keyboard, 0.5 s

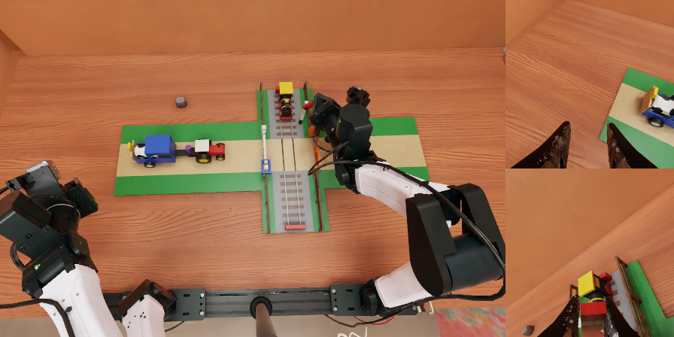R 174 653 423, -20 32 93, 72 69 -9, 17. L -393 608 180, -37 58 73, 89 -1 46, 32. Camera 795, 0 94 34, 100 0 0

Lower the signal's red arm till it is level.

R> d13 f26 s8 k3 j18 x6
